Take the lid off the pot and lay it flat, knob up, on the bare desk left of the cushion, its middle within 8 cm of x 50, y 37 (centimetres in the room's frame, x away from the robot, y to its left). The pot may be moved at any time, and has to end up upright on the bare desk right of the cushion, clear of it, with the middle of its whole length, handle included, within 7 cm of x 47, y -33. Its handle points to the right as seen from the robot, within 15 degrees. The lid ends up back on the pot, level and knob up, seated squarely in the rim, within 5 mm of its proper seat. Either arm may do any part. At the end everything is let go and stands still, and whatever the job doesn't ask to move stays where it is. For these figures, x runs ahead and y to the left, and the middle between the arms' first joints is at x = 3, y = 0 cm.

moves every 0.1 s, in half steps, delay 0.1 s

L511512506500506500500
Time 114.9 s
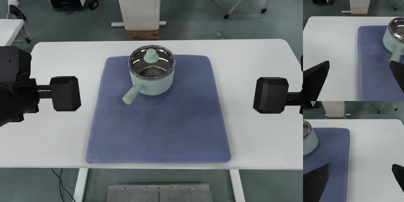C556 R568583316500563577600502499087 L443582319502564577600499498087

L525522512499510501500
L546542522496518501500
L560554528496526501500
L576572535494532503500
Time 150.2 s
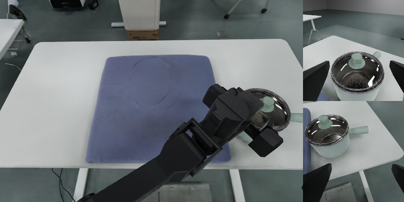C556 R595607278522564574595503469086 L564603316580525555557501418086

hold
hold
hold
hold
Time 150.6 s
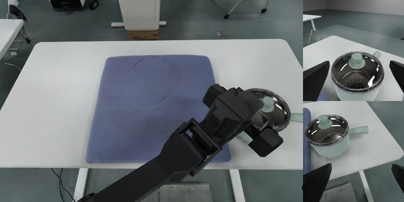C556 R595607278522564574595503469086 L564603316579525555557501418086

hold
hold
hold
hold
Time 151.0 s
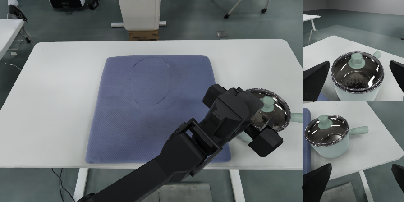C556 R595607278522564574595503469086 L564603316579525555557501418086

done
